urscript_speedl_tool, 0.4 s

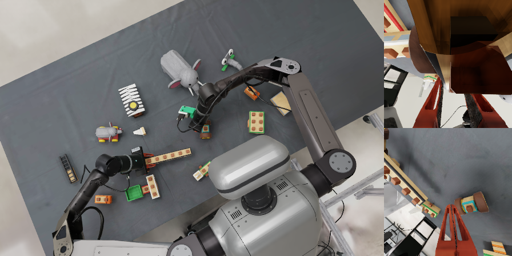R 18 1179 242, -20 92 -33, 42 38 82, 0. L -163 1188 116, 53 83 16, -25 -3 97, 31. Camera 1281, 0 98 21, 100 0 0

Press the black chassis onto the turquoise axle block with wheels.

speedl(in_tool([-0.022, 0.010, -0.021, -0.10, -0.01, 0.04]), a=5) # right
rq_move(255) # right
speedl(in_tool([0.031, 0.015, -0.046, -0.10, 0.06, -0.06]), a=5) # left
rq_move(208) # left
